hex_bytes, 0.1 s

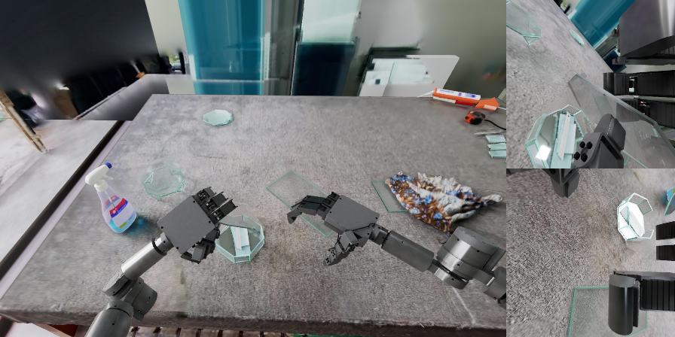R 173 600 351, -37 93 -8, 34 5 -94, 122, tips -60 -28 152, -100 -166 147, -77 -187 143, -6 -90 65. L -93 551 394, 27 80 54, 44 -60 67, 0, tips -60 100 108, -55 108 108, -23 105 99, -11 105 32. Base. Camera 730, -1 69 72, 100 1 0

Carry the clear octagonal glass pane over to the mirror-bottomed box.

8008008008008008000108008008008008008008008008008008008007EA81180F7F27F281CFFF800800800800800800800800800800800800800800800
